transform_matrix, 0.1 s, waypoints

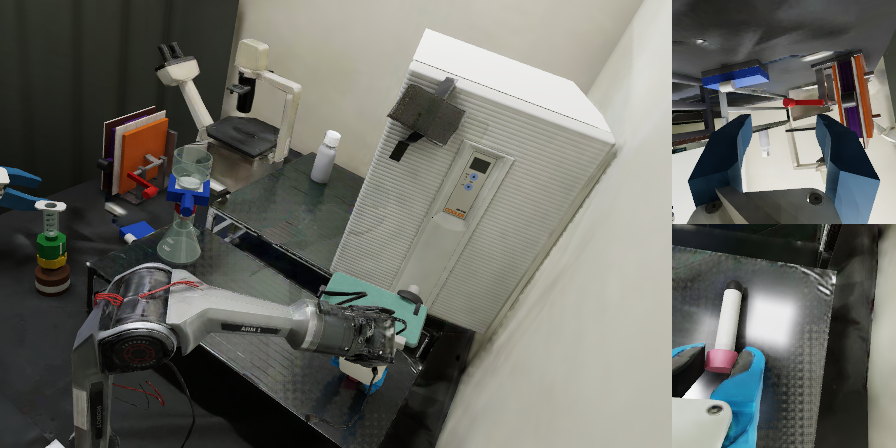R 345 -509 170, 60 4 -80, 5 -100 -1, 25. L 368 266 134, 85 -34 -40, 43 89 14, 60. Camera -253 -536 786, 83 21 -51, 40 -87 29
right matrix: 0.802 0.050 0.596 0.345 0.036 -0.999 0.037 -0.509 0.597 -0.008 -0.802 0.170; gripper: 0.025
left matrix: -0.309 0.427 0.850 0.368 0.292 0.893 -0.343 0.266 -0.905 0.142 -0.401 0.134; gripper: 0.060

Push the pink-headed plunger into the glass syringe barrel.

right matrix: 0.800 0.046 0.598 0.345 0.031 -0.999 0.036 -0.508 0.599 -0.010 -0.801 0.189; gripper: 0.000
left matrix: -0.307 0.436 0.846 0.368 0.302 0.888 -0.348 0.266 -0.903 0.149 -0.404 0.135; gripper: 0.061
